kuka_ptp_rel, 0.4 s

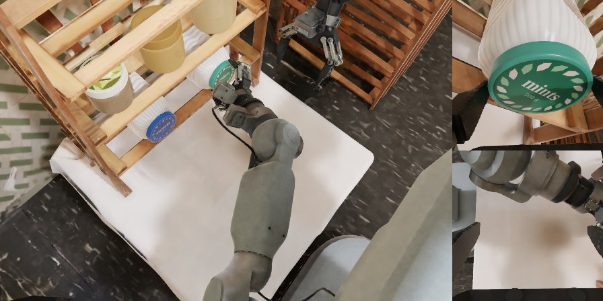R joints -4 11 -30 102 32 -24 -80, 372 -246 366, -5 54 -84, 99 -6 -10, 100. L joints 33 -91 39 -73 -77 -17 -37, 569 -236 204, 82 -41 -40, -3 -73 68, 88. Camera 179 222 1057, 26 -32 -91, -77 -63 0

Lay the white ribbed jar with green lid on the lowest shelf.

R: GRIP(100.4)
L: PTP_REL {A1 -0.69, A2 0.16, A3 0.85, A4 -0.06, A5 -0.79, A6 -0.31, A7 -0.11}
L: GRIP(100.4)
